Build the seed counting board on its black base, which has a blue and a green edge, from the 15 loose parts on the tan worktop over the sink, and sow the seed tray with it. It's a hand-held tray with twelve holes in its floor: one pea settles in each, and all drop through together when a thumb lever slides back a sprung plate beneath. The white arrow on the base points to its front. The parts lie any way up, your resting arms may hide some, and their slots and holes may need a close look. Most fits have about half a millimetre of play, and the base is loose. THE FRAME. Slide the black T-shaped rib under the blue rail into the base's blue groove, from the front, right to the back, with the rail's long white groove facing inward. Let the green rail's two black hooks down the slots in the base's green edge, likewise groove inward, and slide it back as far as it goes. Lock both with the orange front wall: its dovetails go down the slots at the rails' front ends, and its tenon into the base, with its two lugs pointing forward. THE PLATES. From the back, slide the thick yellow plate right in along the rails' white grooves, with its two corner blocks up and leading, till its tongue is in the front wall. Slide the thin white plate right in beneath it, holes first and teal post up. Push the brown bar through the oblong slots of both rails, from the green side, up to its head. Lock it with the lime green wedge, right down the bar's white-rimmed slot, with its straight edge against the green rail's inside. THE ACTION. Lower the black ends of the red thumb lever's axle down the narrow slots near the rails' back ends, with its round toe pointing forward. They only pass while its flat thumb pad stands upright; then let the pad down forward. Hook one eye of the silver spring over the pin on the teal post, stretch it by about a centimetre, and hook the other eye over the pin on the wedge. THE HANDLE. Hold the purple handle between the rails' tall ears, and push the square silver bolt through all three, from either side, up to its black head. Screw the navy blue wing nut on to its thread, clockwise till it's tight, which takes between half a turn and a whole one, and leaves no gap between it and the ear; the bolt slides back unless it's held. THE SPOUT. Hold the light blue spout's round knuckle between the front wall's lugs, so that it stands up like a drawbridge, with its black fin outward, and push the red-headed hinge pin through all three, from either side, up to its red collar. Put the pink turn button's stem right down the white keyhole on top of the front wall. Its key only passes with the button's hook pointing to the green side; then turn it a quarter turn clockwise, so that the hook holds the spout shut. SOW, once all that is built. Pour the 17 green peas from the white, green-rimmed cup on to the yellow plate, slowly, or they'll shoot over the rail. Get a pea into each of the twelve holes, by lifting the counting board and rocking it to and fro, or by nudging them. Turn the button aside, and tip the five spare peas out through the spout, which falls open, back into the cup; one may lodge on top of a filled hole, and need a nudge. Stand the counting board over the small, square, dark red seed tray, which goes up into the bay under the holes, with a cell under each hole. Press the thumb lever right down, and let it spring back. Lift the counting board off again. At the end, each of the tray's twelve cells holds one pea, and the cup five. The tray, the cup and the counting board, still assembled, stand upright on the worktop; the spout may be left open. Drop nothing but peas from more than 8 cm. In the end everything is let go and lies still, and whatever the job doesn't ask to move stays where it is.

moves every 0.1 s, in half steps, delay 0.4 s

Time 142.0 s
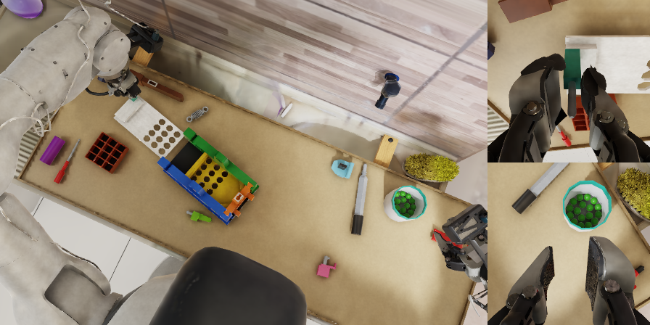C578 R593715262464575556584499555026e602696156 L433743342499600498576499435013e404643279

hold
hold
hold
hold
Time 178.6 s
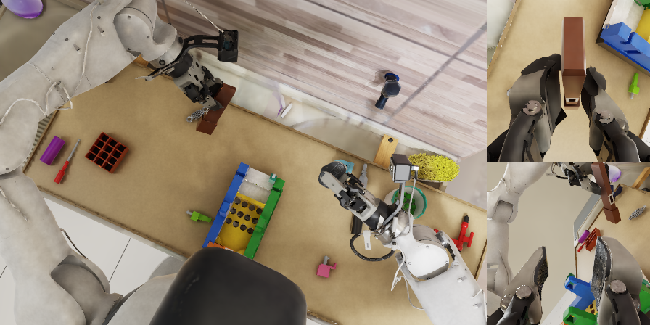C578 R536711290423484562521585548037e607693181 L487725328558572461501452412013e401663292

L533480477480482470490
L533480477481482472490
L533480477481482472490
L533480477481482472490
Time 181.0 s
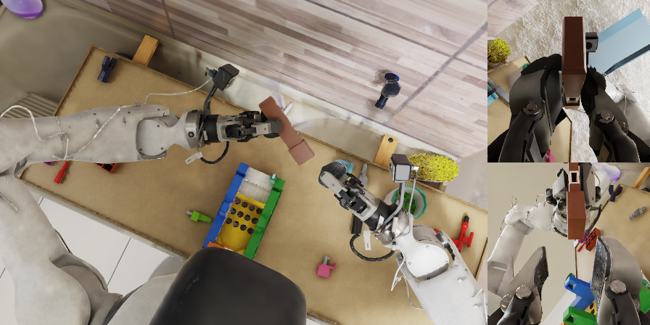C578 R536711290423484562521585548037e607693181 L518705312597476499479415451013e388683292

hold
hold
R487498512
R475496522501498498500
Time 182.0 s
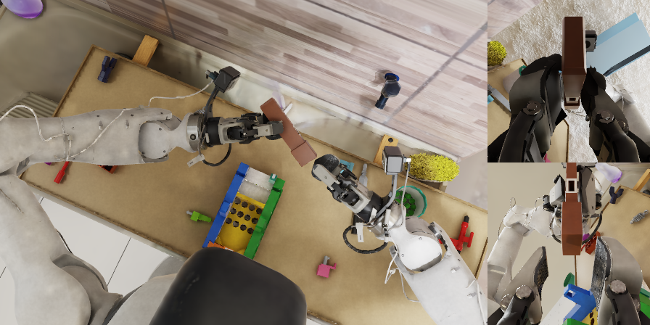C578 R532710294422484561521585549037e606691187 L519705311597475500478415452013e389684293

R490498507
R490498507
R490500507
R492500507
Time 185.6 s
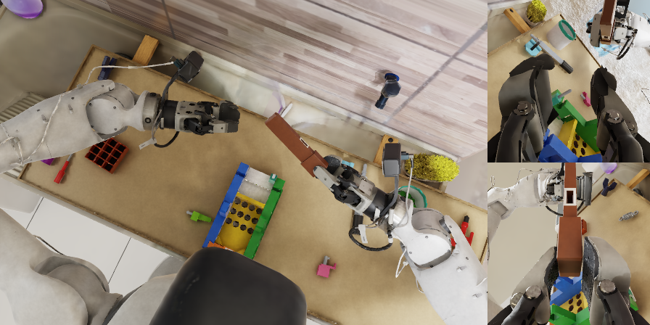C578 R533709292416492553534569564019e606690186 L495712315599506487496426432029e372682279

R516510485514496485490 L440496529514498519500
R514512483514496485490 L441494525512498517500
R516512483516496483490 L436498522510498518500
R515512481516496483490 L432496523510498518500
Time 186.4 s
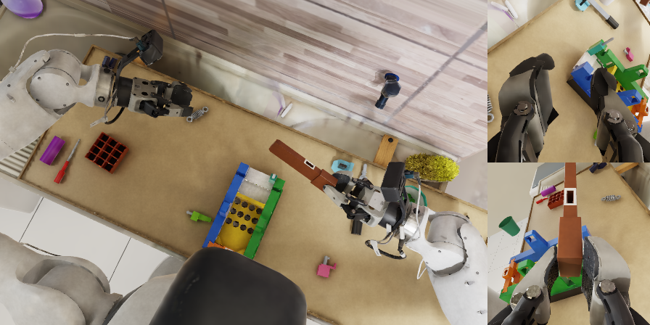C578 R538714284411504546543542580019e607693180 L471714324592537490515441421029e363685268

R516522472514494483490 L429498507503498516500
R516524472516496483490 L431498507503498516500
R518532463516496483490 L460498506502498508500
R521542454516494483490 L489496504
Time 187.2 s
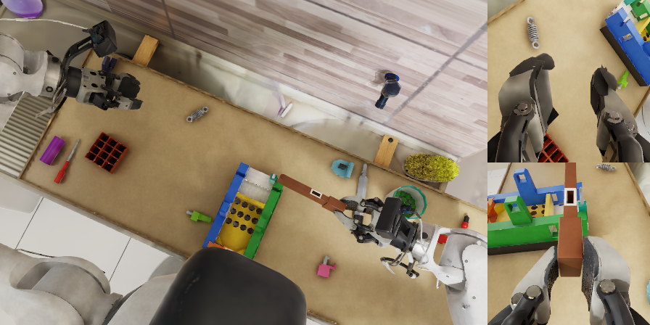C578 R545725273411519542544510589019e606696170 L446714328583556495529451418029e359691261

R509532474
R497526490
R490530495
R488534493
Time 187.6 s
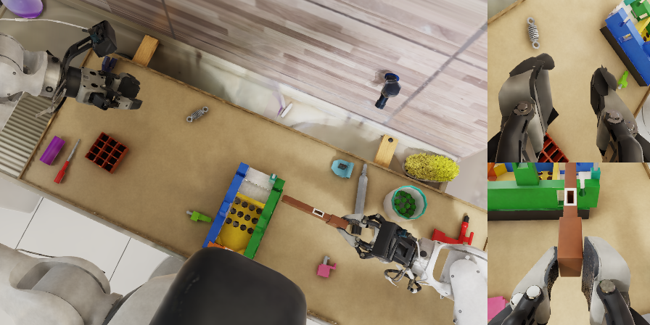C578 R548734265412524540541500591019e605694165 L446714328583556495529451418029e359691261

R488526495
R490520495
R493516496
R493514498
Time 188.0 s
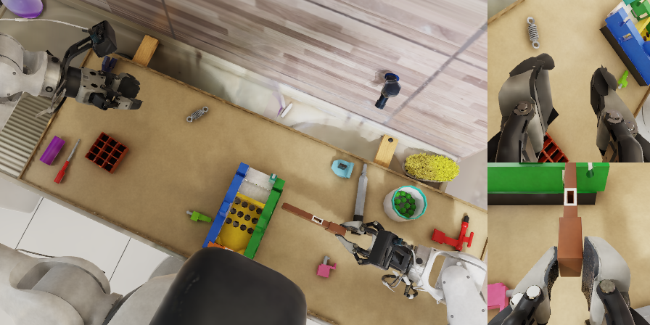C578 R548740263412524541542499591019e605695164 L446714328583556495529451418029e359691261

R495512497
R497512497
R497512497
R495512497e501486510
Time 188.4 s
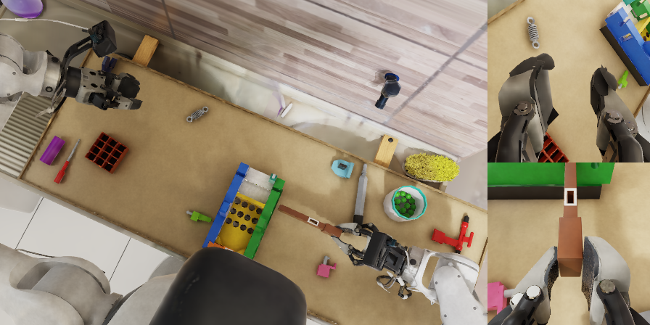C578 R546744262412524540541499591019e605695165 L446714328583556495529451418029e359691261

R498508499e501482510
hold
hold
hold
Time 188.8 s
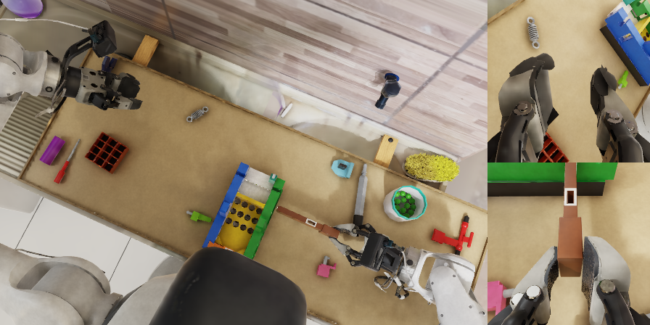C578 R545746262412524540541499591019e605694166 L446714328583556495529451418029e359691261

hold
R501502504499500498490
R500504508499500496490
R498504507
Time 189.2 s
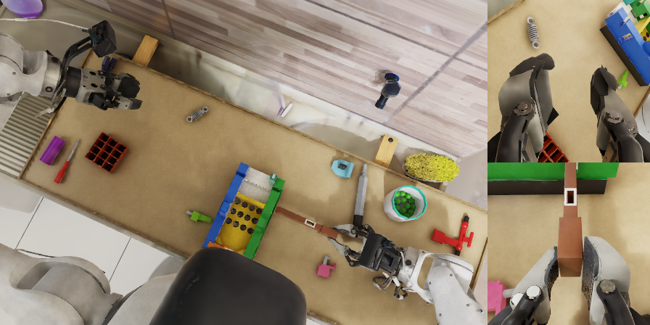C578 R545747262412524540541500591019e605693168 L446714328583556495529451418029e359691261

R493502504
R494500502e500486513
Re501488510
hold
hold
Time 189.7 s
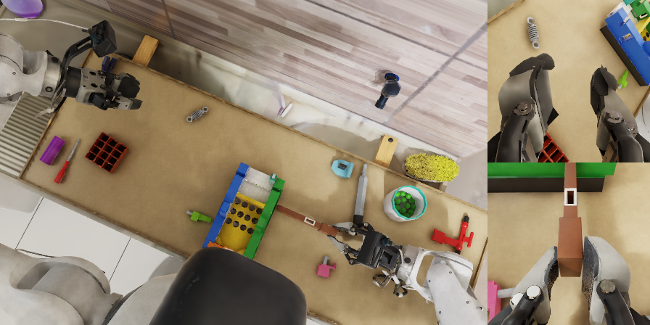C578 R545748263412526540541499591019e605691169 L446714328583556495529451418029e359691261

hold
hold
hold
hold
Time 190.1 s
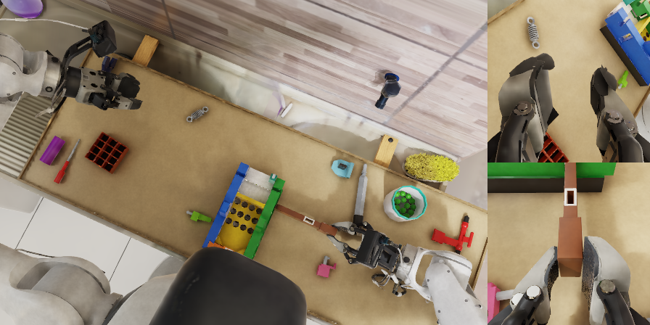C578 R545748263412526540541499591019e606690170 L446714328583556495529451418029e359691261

Re500492508
Re500492508
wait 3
R496500501
R492500502
R490500503
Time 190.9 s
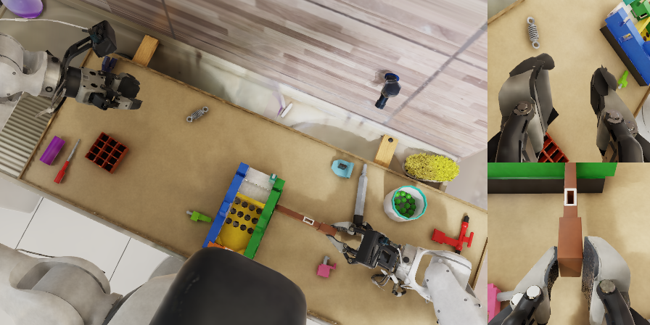C578 R545748263412526540541499591019e606689171 L446714328583556495529451418029e359691261

R490502503500498500490e499480523
R491502505e499476525
R490502503
R496502501
hold
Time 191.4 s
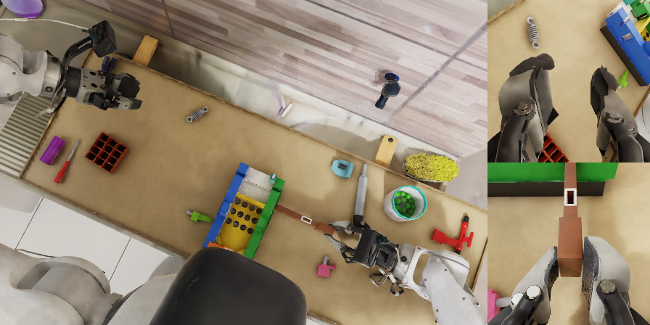C578 R543747264412525540541499591019e606688172 L446714328583556495529451418029e359691261

hold
hold
R493502504
R485502507
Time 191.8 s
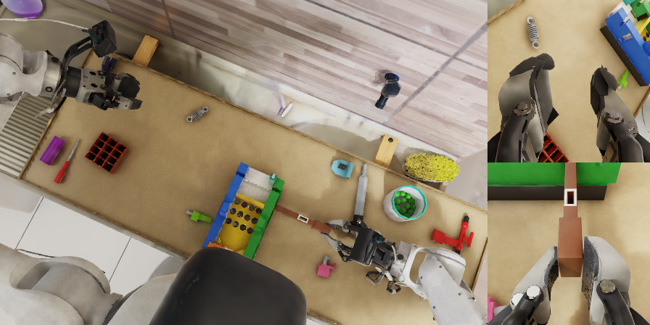C578 R542747264412525539541499591019e606685175 L446714328583556495529451418029e359691261

R489502504
R490500503
R489500504e498486520
R487500504e498484520
R489500504
R489500504
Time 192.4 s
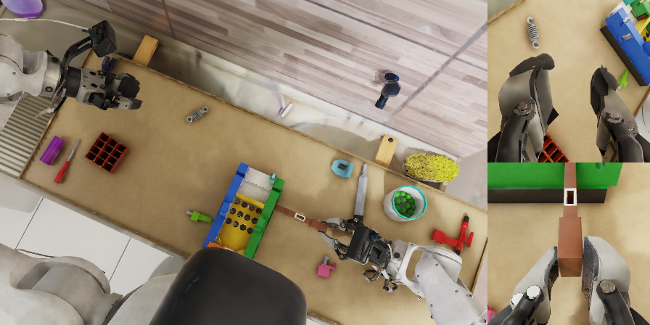C578 R540748265412525540541499591019e605684177 L446714328583556495529451418029e359691261

R487500504501500502490
R490500503
R496500499
hold
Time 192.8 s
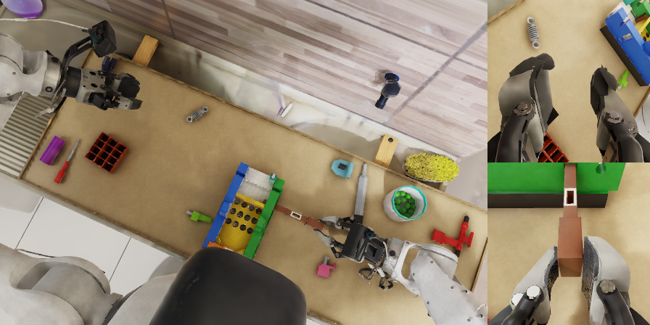C578 R537748266412525540541499591019e605682180 L446714328583556495529451418029e359691261

hold
hold
R489498504
R478498509
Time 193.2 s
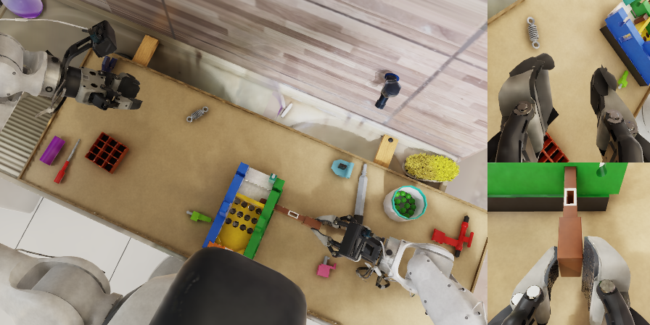C578 R536748267412525540541499591019e605682181 L446714328583556495529451418029e359691261

R474500510
R474500510
R476500510
R480500508
R483500507
R489500504
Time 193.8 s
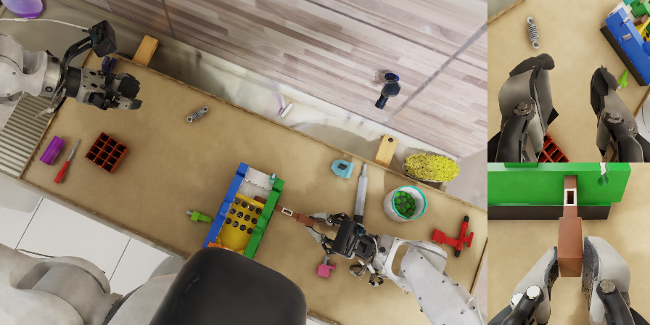C578 R532748268412524540541499591019e605681184 L446714328583556495529451418029e359691261

R490500503
R489500504499500498490
R487500506
R487500506
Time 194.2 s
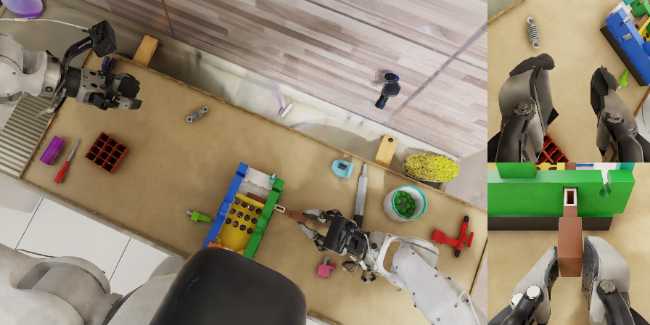C578 R529748270412524540541499591019e605681187 L446714328583556495529451418029e359691261

R490500503
hold
hold
hold
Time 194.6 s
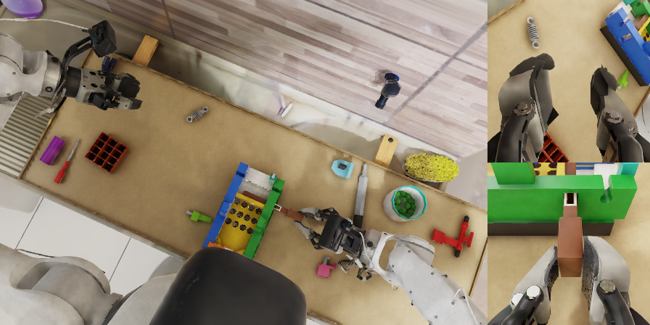C578 R526747271412525540541499591019e604680189 L446714328583556495529451418029e359691261

hold
R489500505
R481500508
R485500507
R487500506
R487500506
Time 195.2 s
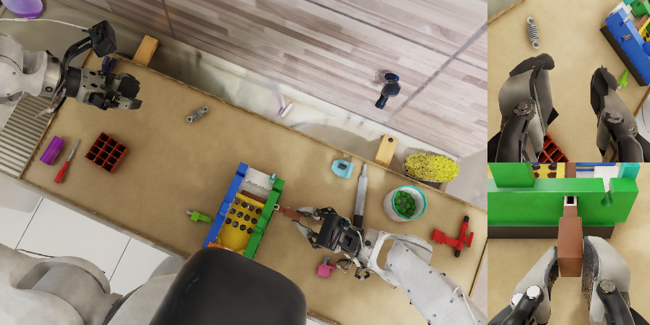C578 R525747272412525540541499591019e604680190 L446714328583556495529451418029e359691261

R490500503
R492500502
R490500503
R489500505
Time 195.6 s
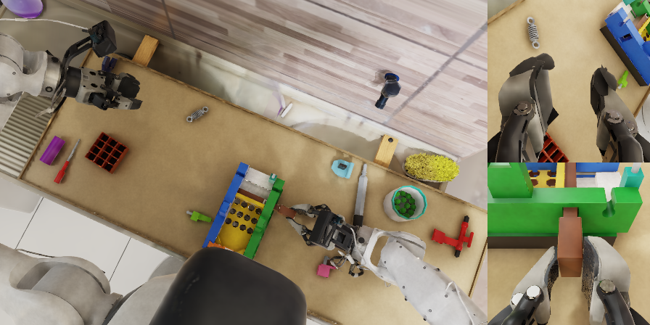C578 R522747273412525540541499591019e603679193 L446714328583556495529451418029e359691261

R489500505
R492500502
hold
hold
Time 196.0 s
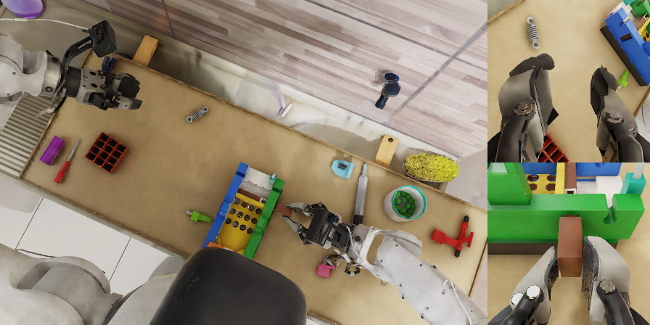C578 R520747274412525540541499591019e603679195 L446714328583556495529451418029e359691261

hold
R500500500501498502518
R500500500501498502518
R500500500500500500514
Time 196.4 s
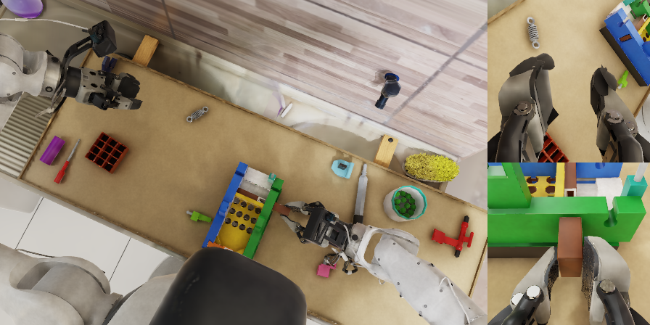C578 R519747274412525540541499591019e603679196 L446714328583556495529451418029e359691261

hold
hold
hold
hold
R530494489 L502504493515502495516
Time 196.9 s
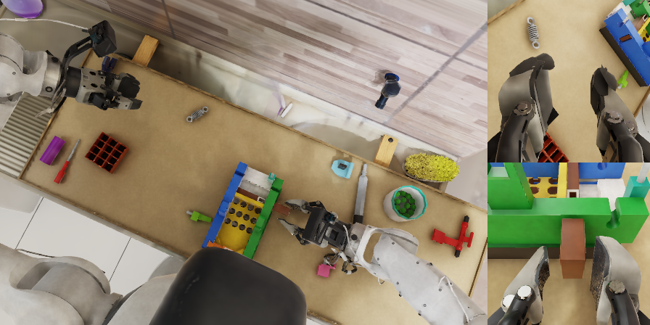C578 R519747274411525539540499592035e603679196 L446714328583556495529451418029e359691261

R556486477 L505508488531506491516
R561466494496514499500 L514516462532516494510
R553450509490528501500 L518526444530522501500
R533446513490528503500 L522530437525524505500
R523450514491524505500 L524530436519524507500
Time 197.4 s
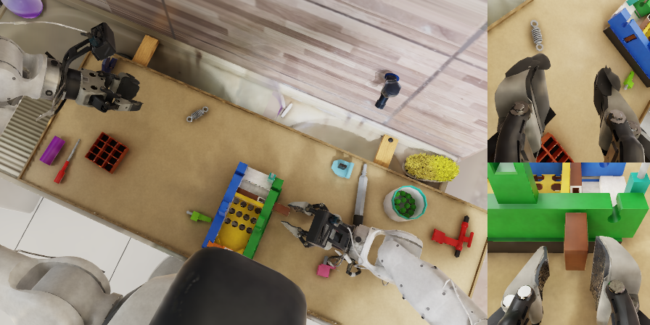C578 R522747272411525538540500592035e603679192 L446715328584555499527457414038e358693259

R514462512493516504500 L518524450512520507500
R514464512493516504500 L518526450511518507500
R517460516487520506500e496498468 L520534444514522510500
R513462515490516507500 L519530446511520509500
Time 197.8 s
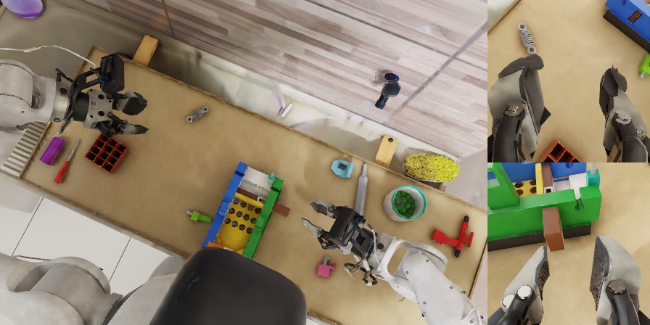C578 R532738273419527551555507583035e604678178 L449720317583556497513476404044e356699253

R511460515492514509500 L520530448511520507500
R514460517486516510500 L520534442513522509500
R514462517488512508500 L518530444511520509500e500518494
R512464517490510509500 L521530445511520509500e501516498
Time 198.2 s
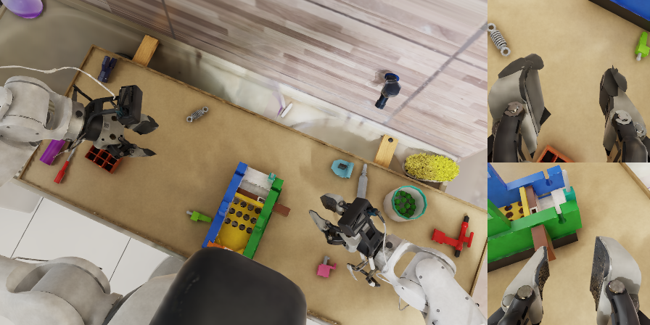C578 R535731276425528560565517574035e603676172 L453726307578562491500486401044e356701251

R514462519487510512500 L522532443513522509500
R514464517487510512500 L522530443511522507500
R514462517489506512500 L523532445507520508500
R512466517490504514500 L521534447505520511500
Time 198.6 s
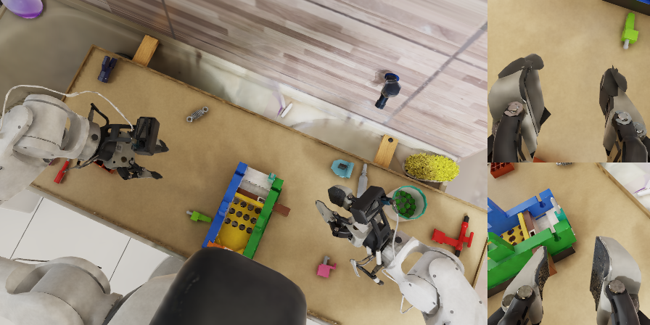C578 R538723280429528565570528565035e602673169 L456733296572568487487494401044e355703250

R512470517493504511500 L519530452505516509500
R508478512494502508500 L516524464502512508500
R504486507495500506500 L511516474501510504500
R502484508495500506500 L509512483495506506500
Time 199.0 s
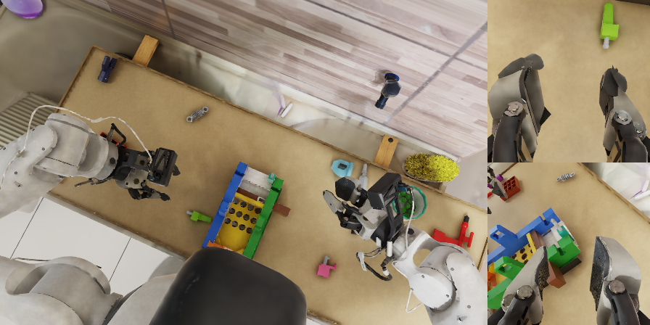C578 R541716283430527566570542557035e600669170 L460740286565574482473500404044e356703251

R503482510494500508500 L510512484490504507500
R505482509494500508500e502500508 L507512488492504507500
R504488507495498506500e502504506 L503512491493504504500
R504488505497500505500 L504510493493502504500
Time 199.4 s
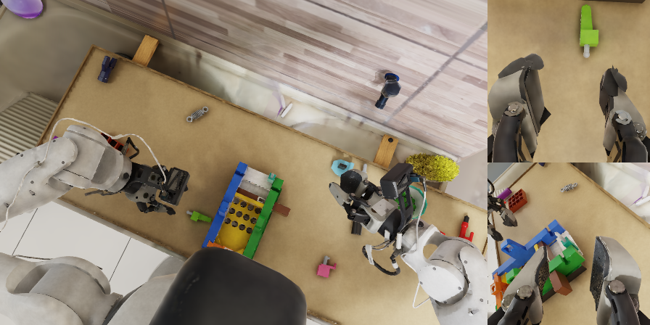C578 R542711286430525567568549554035e599667171 L463744279560577478465500406044e356700254

R502490506497500505500 L504508493493502504500
R502492506497500505500 L504506493495502504500
R502492506 L502508493495502504500
R501492504497498503500 L504508493494502502500
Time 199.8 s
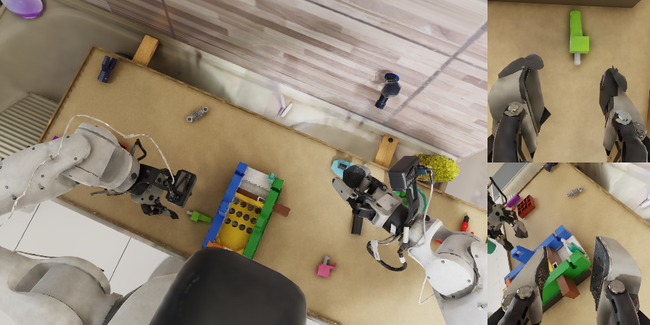C578 R543708287428523565565555552035e599666173 L465746277556578472463494407044e358695259

R501494502 L503506495
L499504498
hold
hold
